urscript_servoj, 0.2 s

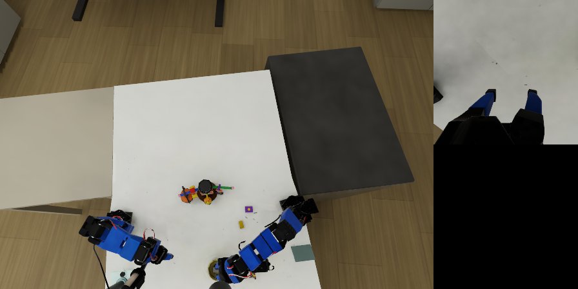R joints -18 36 -34 61 -122, -156 -26 73, -23 40 -89, -97 2 26, 19. L joints 21 -15 18 85 -4, -85 148 93, -2 -3 -100, -58 -82 4, 45. Camera -25 -43 894, 33 -1 -94, -8 -100 -1
servoj([-0.3199, 0.6229, -0.5862, 1.0724, -2.1309]) # right
rq_move(213) # right
servoj([0.3662, -0.2613, 0.3055, 1.4833, -0.0762]) # left
rq_move(155) # left

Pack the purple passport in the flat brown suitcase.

servoj([-0.2859, 0.5390, -0.4419, 1.0392, -1.9597]) # right
rq_move(170) # right
rq_move(153) # left
